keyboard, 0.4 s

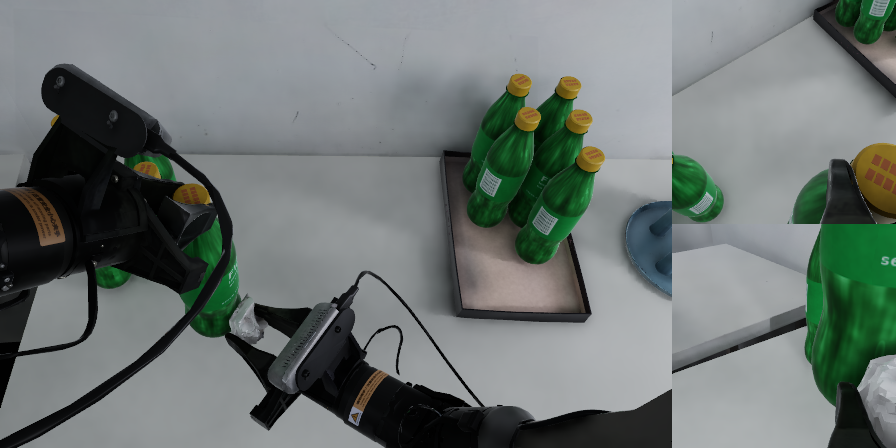R -64 548 239, -82 18 54, 55 0 84, 32. L -99 364 259, 45 64 62, 80 1 -60, 27. Camera 721, 4 83 56, 100 -5 0

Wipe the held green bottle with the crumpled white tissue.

R> x6 L> d1 s1 x27
